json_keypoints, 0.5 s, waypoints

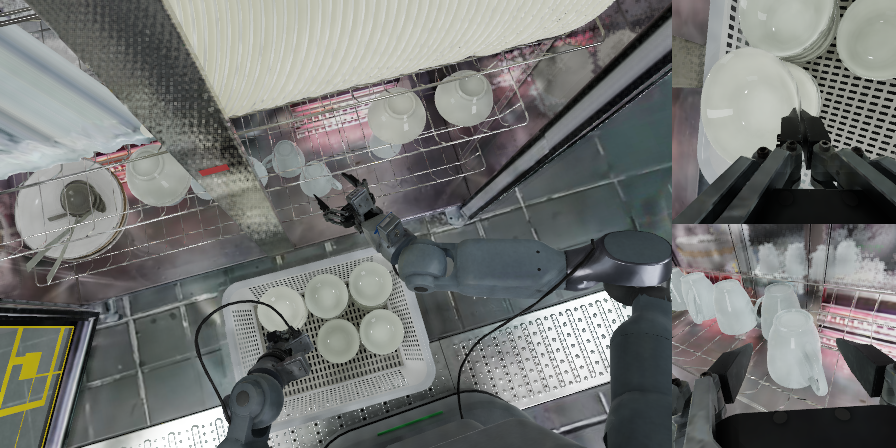R 600 11 337, 85 37 -38, 40 -91 0, 78. L 326 205 175, 37 -23 -90, -93 -15 -34, 3. Camera 296 95 1318, 21 -7 -98, -32 -95 0
{"right": {"points": [498.4, -34.4, 382.4, 580.0, 55.5, 336.9, 619.8, -34.4, 336.8]}, "left": {"points": [281.5, 232.7, 283.0, 315.5, 202.8, 171.3, 336.5, 206.3, 179.1]}}

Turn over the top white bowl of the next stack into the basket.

{"right": {"points": [539.7, -17.8, 373.6, 620.5, 71.4, 325.4, 660.1, -18.3, 325.6]}, "left": {"points": [281.9, 229.5, 235.0, 316.4, 199.8, 123.6, 334.9, 203.1, 130.2]}}
